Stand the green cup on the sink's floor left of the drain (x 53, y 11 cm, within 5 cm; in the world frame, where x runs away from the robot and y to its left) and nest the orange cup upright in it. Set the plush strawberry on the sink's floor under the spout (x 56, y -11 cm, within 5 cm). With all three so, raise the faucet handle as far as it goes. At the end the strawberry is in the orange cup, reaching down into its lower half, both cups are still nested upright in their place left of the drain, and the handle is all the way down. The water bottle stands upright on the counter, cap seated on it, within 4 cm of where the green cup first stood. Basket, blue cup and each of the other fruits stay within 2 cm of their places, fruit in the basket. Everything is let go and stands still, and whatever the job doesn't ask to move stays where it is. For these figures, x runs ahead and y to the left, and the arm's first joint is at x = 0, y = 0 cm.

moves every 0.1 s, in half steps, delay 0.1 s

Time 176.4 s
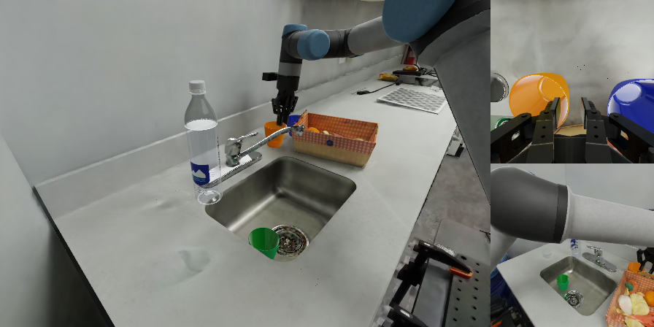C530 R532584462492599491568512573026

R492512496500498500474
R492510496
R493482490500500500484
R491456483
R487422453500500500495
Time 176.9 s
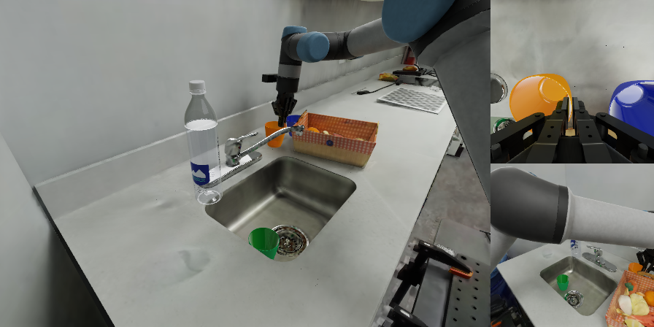C530 R531584461492599491568512573004

R482390425500500500495
R476368400
R479390415
R478386403
R480382395
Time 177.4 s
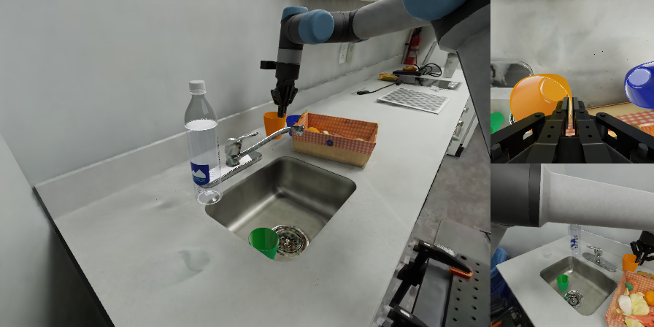C530 R529569450492599491568512573004

R481370381
R486394403
R494392393
R505390384
R520384371
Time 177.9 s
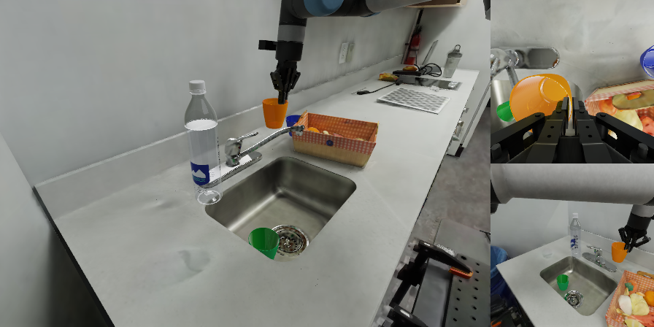C530 R528554435492599491568512573004

R518406393
R529404387
R537404380
R546396368
R538416394
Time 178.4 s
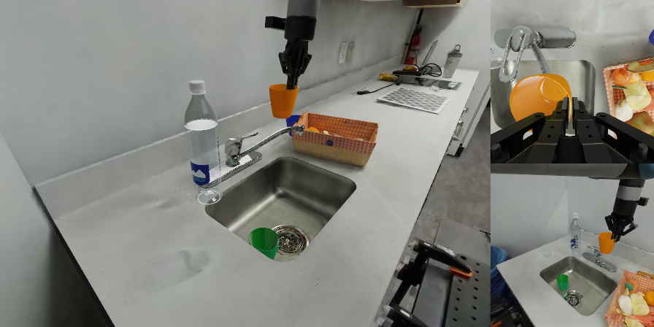C530 R532539418492599491568512573004

R536424402
R533432412
R526448433
R519462453
R512476473
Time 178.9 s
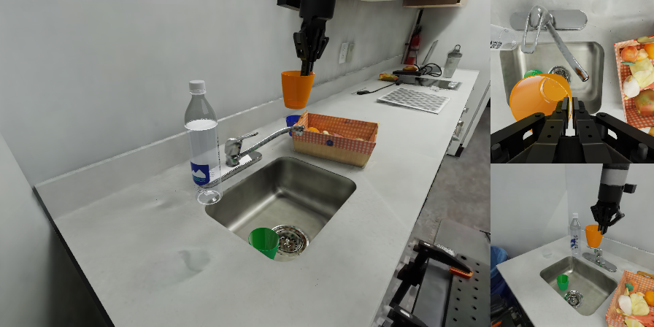C530 R537530405492599491567512573004

R507486484
R504490492
R502492496
R500496498
hold
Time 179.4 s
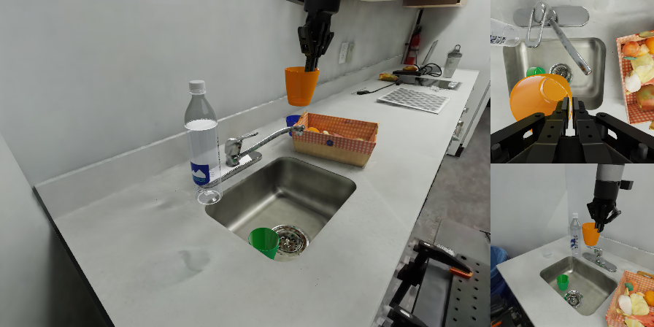C530 R538528403492599491567512573004

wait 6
R494512502
R480542497
R459586486
R436636470
R417686447
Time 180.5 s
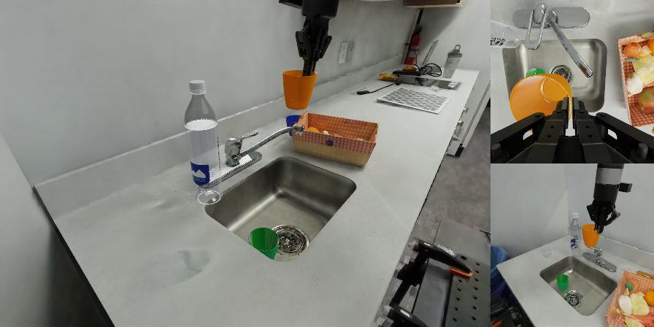C530 R535534402492599492568512573004

R407726420
R424686429
R427702408
R433710384
R450668401
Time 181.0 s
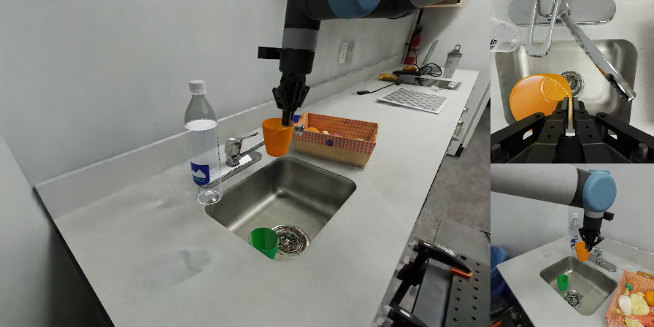C530 R524560394492599492568511573004

R455678381
R464674368
R472672358
R480654363
R489620387
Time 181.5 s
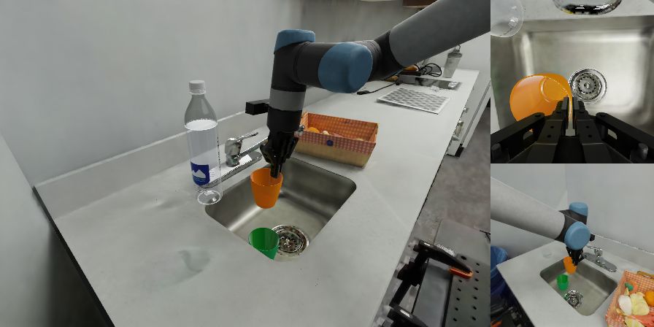C530 R517587376492599492568512573004

R495580422
R499548452
R500526474
R499514486
R498506492
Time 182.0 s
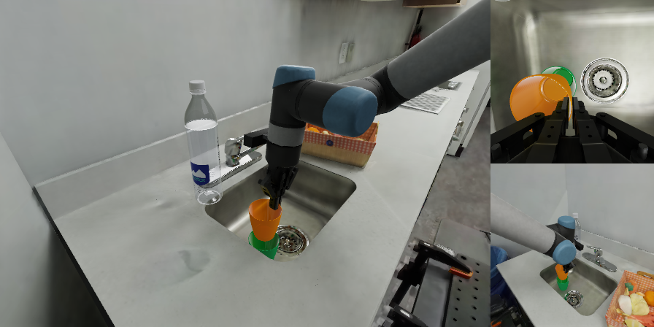C530 R516599364492599492568512573004

hold
hold
R500496504
R500496504
R500496504
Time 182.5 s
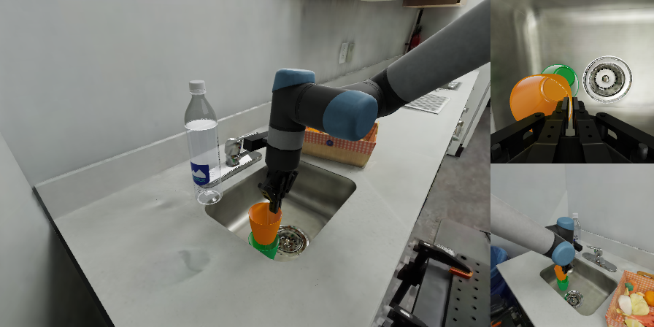C530 R516600363492599491568512573004

R500496504
R500496504
R500496504
R500498504
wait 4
R500510500
R500520500
R500530500
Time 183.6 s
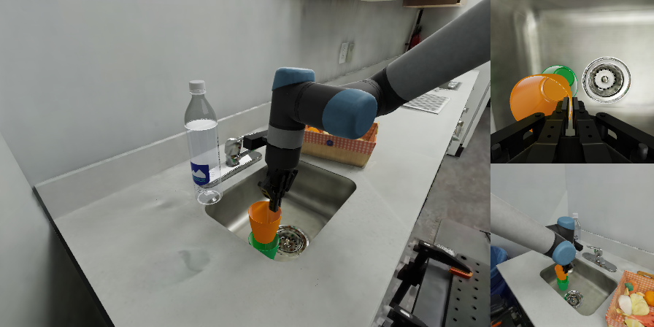C530 R516600364492599492568512573004

R502538498
R502544498
R502546498
R502548496
R502548496
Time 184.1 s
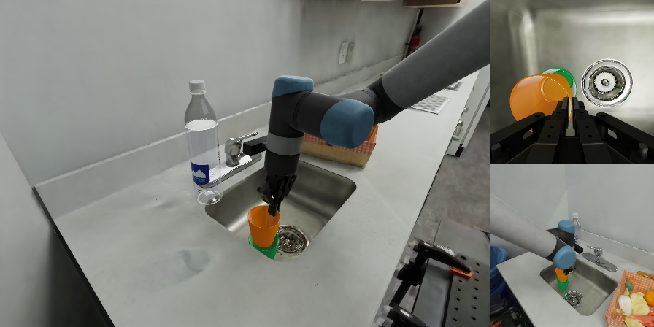C530 R516605365492599492568512573004

R502548496
R504548496
R504548496
R504548496
R504540496
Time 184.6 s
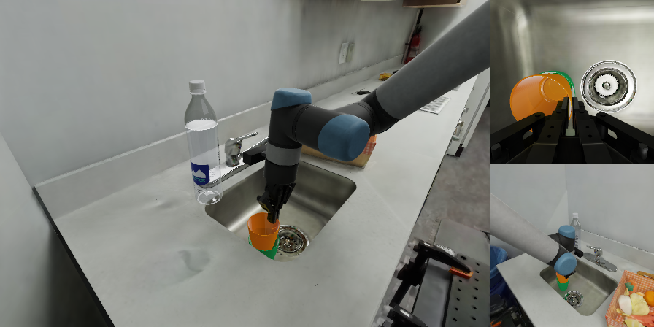C530 R516611365492599492568512573004

R504532494
R504524494
R504518494
R502516494
R502514494
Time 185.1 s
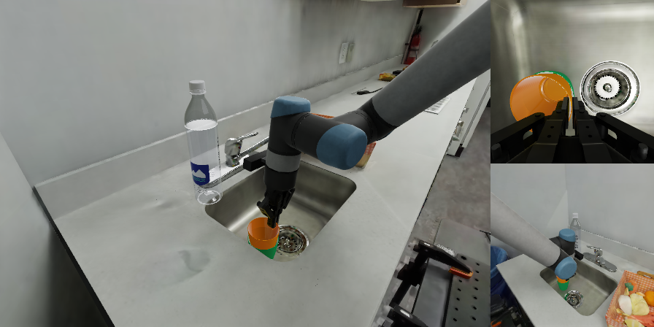C530 R516614365492599492568512573004

R502514494498500498522
R502514494498500498522
R508486496498500498523
R510460499500500498523
R533428522500502500520
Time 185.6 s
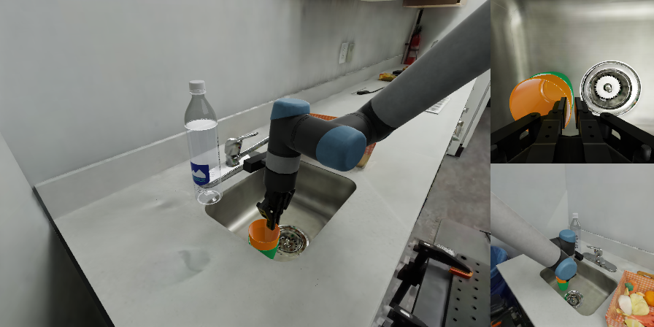C530 R516614365492599492568512573025

R553404547500504502506
R576392575500504504508
R591388594500506504507
R600388604500508506508
R579414583500506504507
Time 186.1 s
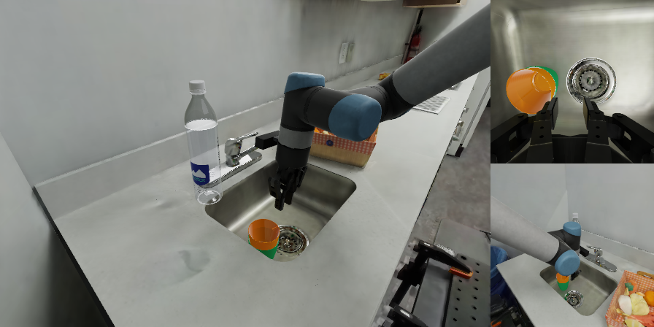C530 R526600375491599492569513571033

R583414585500506504505
R583412589500506504507
R590404600500506506505
R596396610500508506507
R575418587500506504507
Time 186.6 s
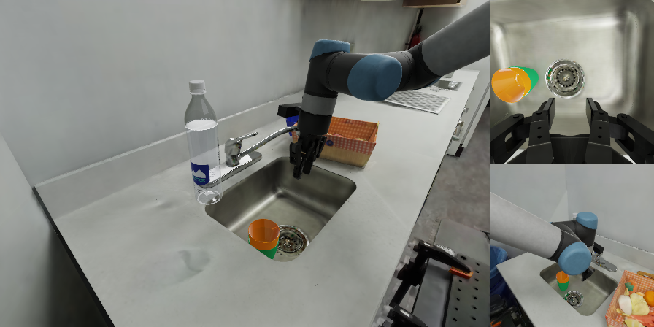C530 R539586389488599492571515569040

R575414591500506504500
R575412595500506504507
R578404605502506506505
R574408603502506506505
R569414594502506506505
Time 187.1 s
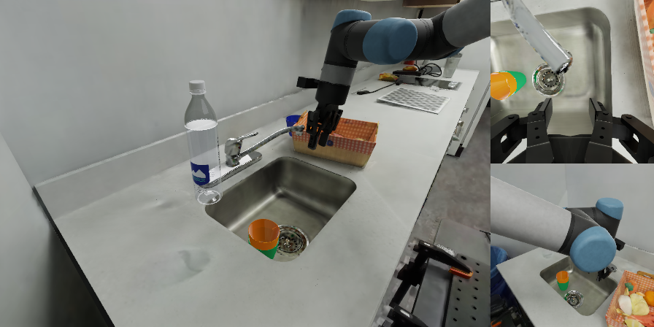C530 R550573404485599492573516566047

R550438567500504504500
R532460542
R519480523
R509492511
R504498504
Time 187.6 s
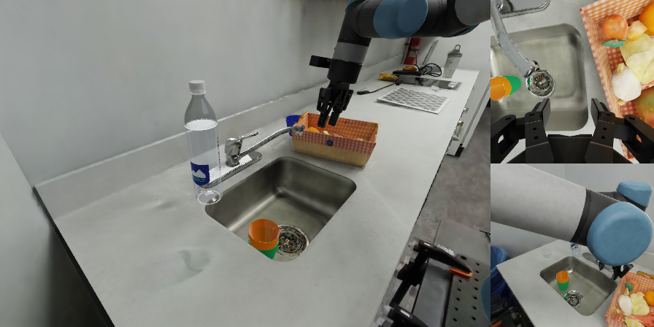C530 R556565412483598493574517565050

hold
hold
hold
hold
hold
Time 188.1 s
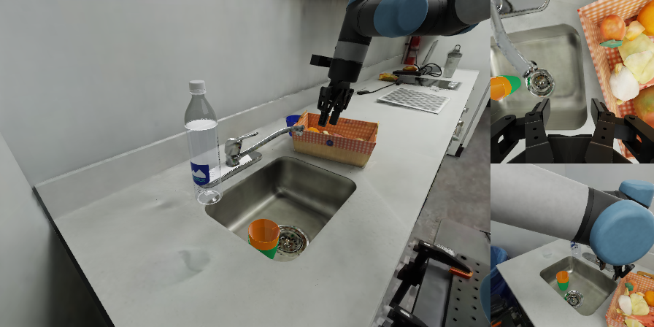C530 R556565413483598492574518565050

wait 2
R494510538502512506500
R487530619501536524500
R486550700500558540500
R491556722499562544500
R495544680500550536500
R501530620501532524500
R502516566499518514500
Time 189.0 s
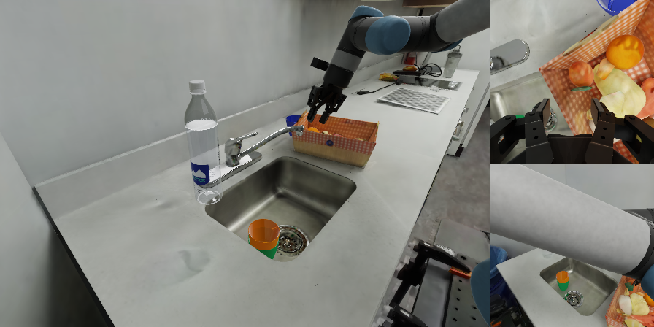C530 R554572438465594499584532544050

R502508532500508506500
R501502516
R502500508
R502500504
hold
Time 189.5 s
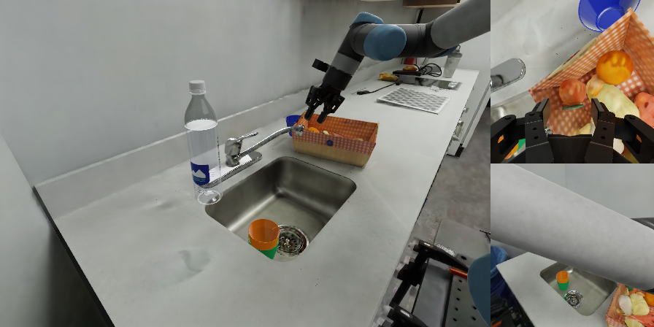C530 R555573442462593500584534541050

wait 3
R496508498
R492518498
R486528497
R482538497
R480542495
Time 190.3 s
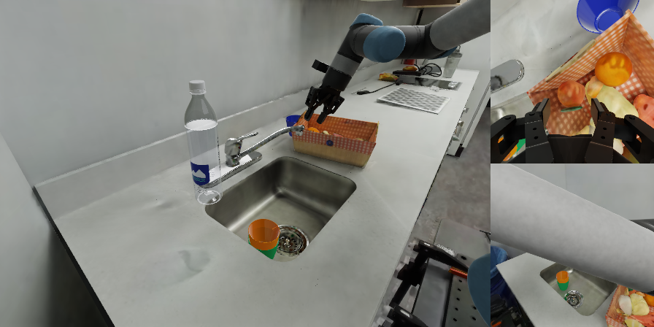C530 R554575443462593501584534541050

R478544495
R478546495
R478546493
R478546493
R478546493
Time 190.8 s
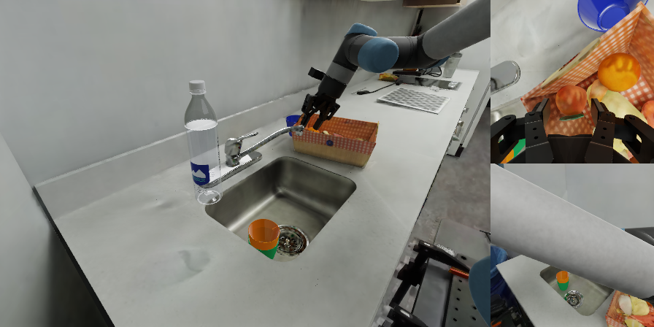C530 R552581443462593501584534541050

R480540493
R482536493
R486526493500500500460
R490520493500500500460
R492514494500500500460
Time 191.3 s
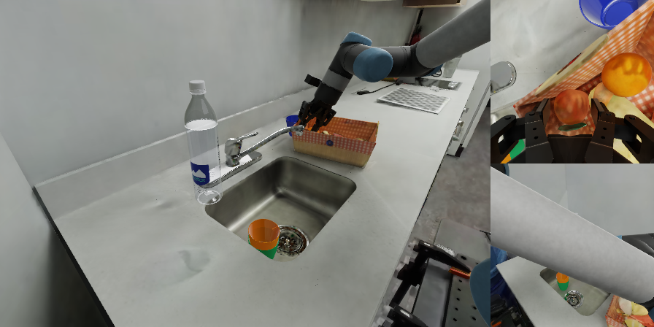C530 R550585443462593501584534541050

R492512494
R498484494498500500460
R504458492498500500469
R512416493498500500469
R520376495500500500469
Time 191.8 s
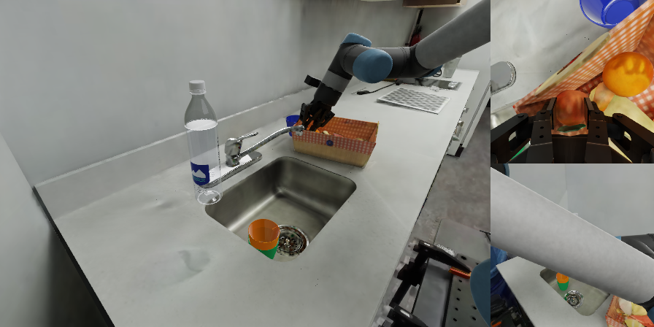C530 R550584443462593501585534541031

R527350492500504500490
R531332490500508500490
R525356477500524500490
R520382467500538500490
R515412457500550500490
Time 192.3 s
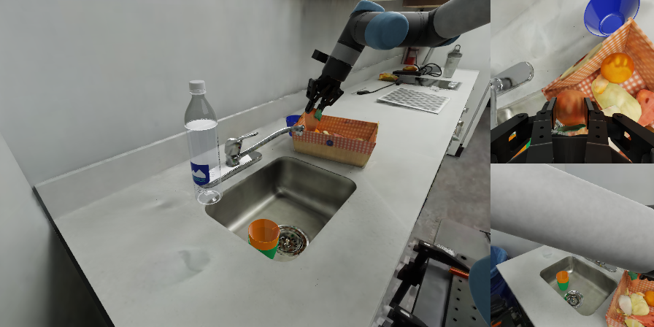C530 R553565441462593502586534537031

R511432451502558500490
R509446446502560500490
R507452446502562500490
R505456444500562500490
R503458442500562500490
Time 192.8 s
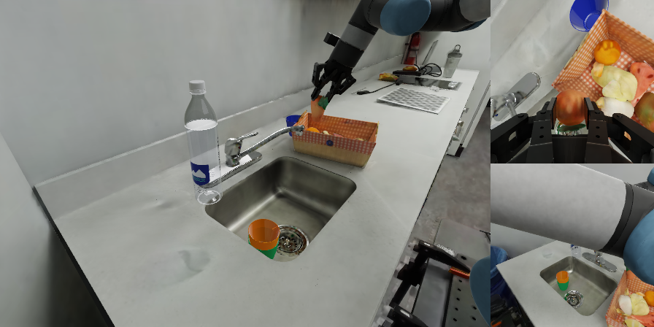C530 R556554434465593514594534508031

R501460442500562500490
R502460440500564500490
R501460442500562500490
R501460442500562500490
R499464446500556500490
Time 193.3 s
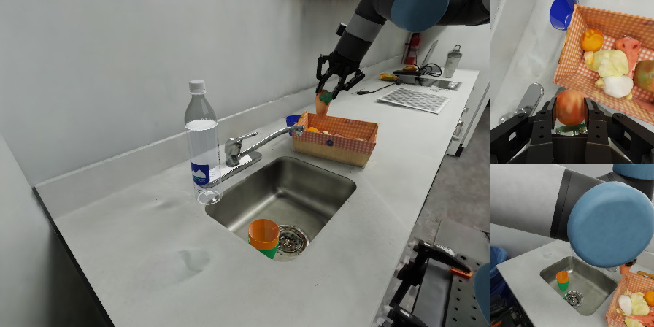C530 R557548426472593524591534477031

R499468452502550500490
R498478464502534500490
R498486474502522500490
R497492484500512500490
R497496490
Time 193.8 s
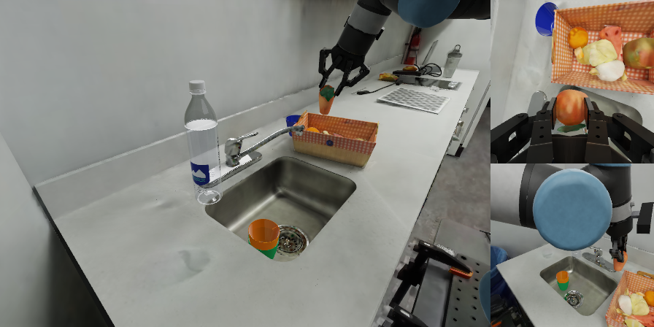C530 R557544421477593530585534459031

R496498492
R496498492
R496498494
R498498494
hold
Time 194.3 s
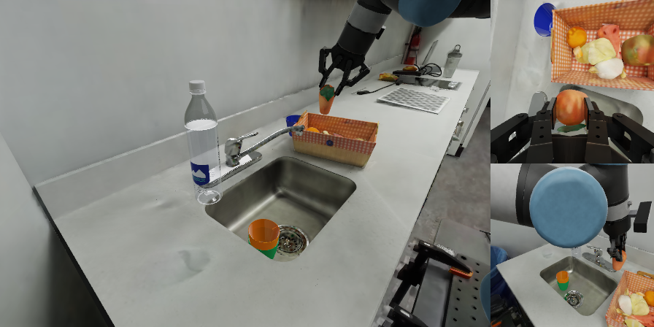C530 R557544421478593530584534458031

hold
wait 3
R500516500500502500490
R499554490500512500490
R496604472498528498490
R495658448498544498490
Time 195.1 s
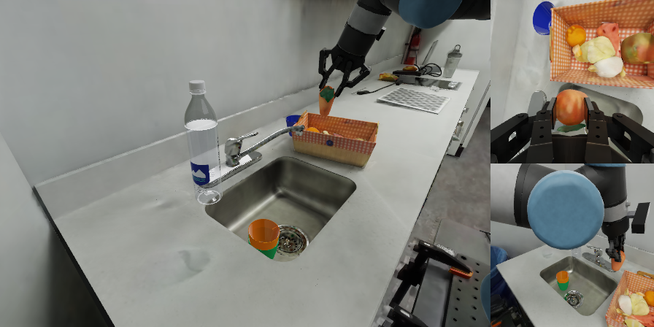C530 R556546420478593531583534457031

R497700422498558498490
R504718396498566500490
R511712380500568500490
R515686379502562502490
R516642399504550502490
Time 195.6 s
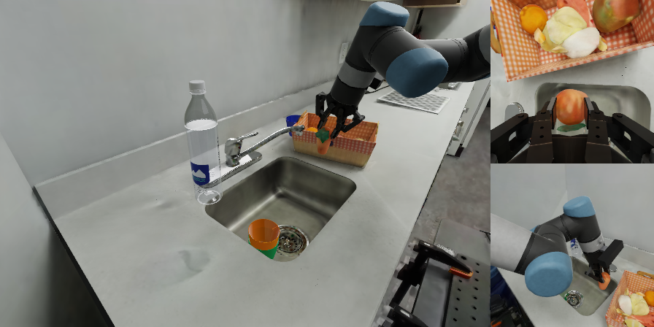C530 R557576406489593535566533432031

R512594429502532500490
R509554456502520500490
R505530478500510500490
R503516490
R500510496
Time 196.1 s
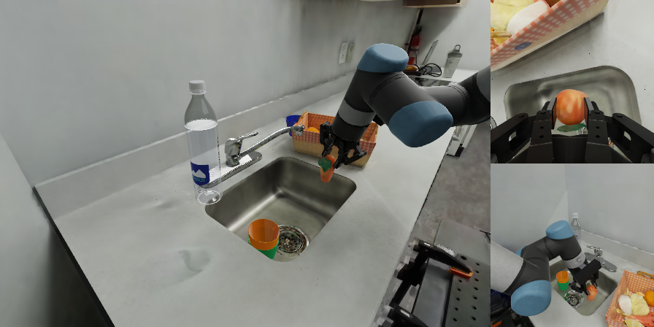C530 R558587397494593537556534424031

R500506498
R500504500
hold
hold
hold
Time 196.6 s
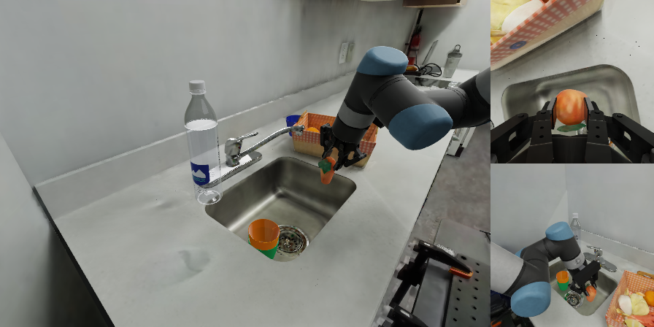C530 R558588397494593537555534424031

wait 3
R494508502
R488518501
R482528503
R478534503
R476538503
R476538503
